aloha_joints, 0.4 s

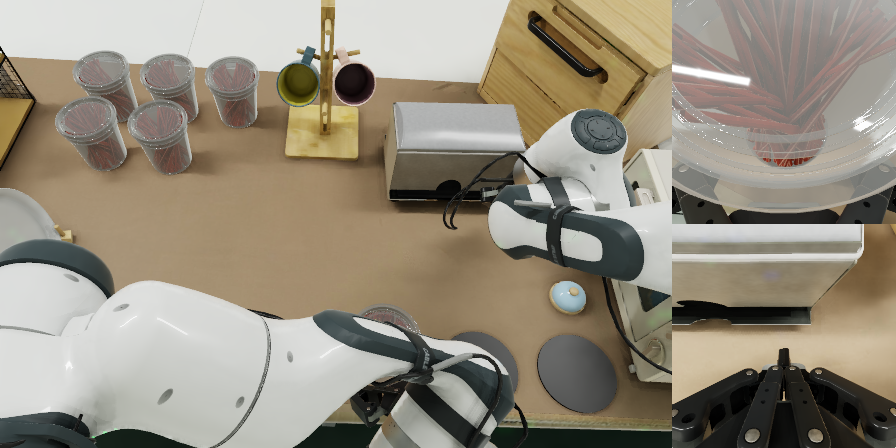R joints 24 -1 -18 -141 -4 156 8, 546 -320 69, 30 1 -95, 4 -100 0, 0. L joints -43 23 -45 -119 60 101 -139, 239 -92 32, 66 30 -69, 40 -92 -2, 88. Camera 2 6 857, 53 -1 -85, 3 -100 4
[-0.754, 0.405, -0.786, -2.070, 1.053, 1.764, -2.434, 1.00, 0.419, -0.026, -0.320, -2.454, -0.061, 2.720, 0.136, 0.00]

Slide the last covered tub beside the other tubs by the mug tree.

[-0.745, 0.431, -0.763, -2.083, 1.093, 1.819, -2.463, 1.00, 0.419, -0.026, -0.320, -2.454, -0.061, 2.720, 0.136, 0.00]
